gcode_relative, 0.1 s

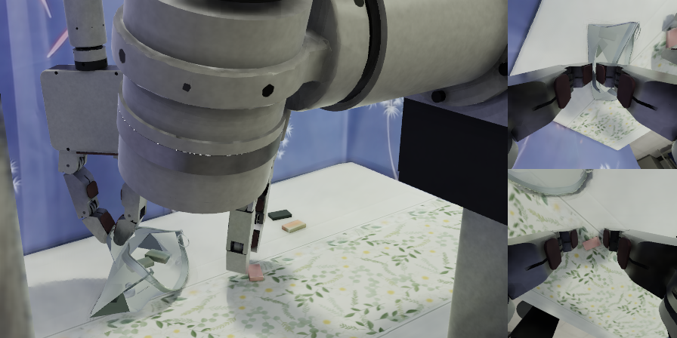R 468 61 35, 9 8 -99, 62 -79 -1, 64. L 575 241 77, -3 -3 -100, -78 -62 4, 18. Camera -342 628 582, 75 -55 -37, -59 -81 0

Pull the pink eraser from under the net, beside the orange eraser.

T1 G91 G1 X2.3 Y-3.1 Z-0.9 A-0.4 B-0.3 C3.8 S62.0
T2 G91 G1 X0.0 Y0.0 Z0.0 A0.0 B0.0 C0.0 S18.3
